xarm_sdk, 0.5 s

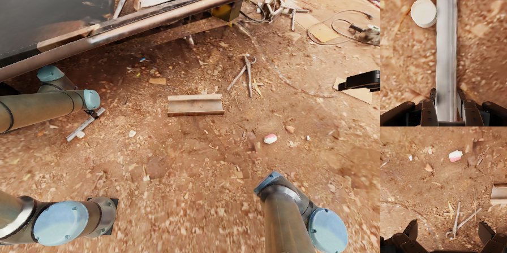R 371 -458 417, 46 1 -89, -1 100 1, 88. L 492 565 17, -2 1 -100, 58 81 0, 31. Camera 70 4 759, 44 1 -90, 2 -100 0
right.set_servo_cartesian([370.6, -458.3, 417.5, 179.3, 27.5, -179.9])
right.set_gripper_position(850)
left.set_servo_cartesian([491.6, 564.7, 16.8, 180.0, -1.2, 144.3])
left.set_gripper_position(303)

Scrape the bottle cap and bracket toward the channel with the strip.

left.set_servo_cartesian([476.8, 546.6, 17.6, 179.7, -0.7, 171.5])
left.set_gripper_position(0)
